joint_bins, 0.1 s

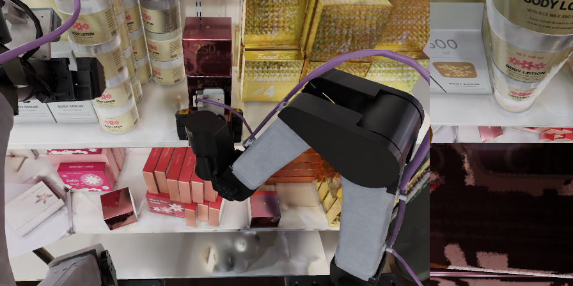R joints 51 106 39 55 50 8, 364 25 36, 99 0 -13, 0 -100 1, 90. L joints 19 53 65 -49 15 10, 273 269 199, 82 1 -58, 2 -100 2, 93. Camera -152 23 498, 67 -1 -74, -2 -100 0

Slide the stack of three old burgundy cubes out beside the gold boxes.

124 122 118 131 125 127 191 128 128 128 128 128 128 255
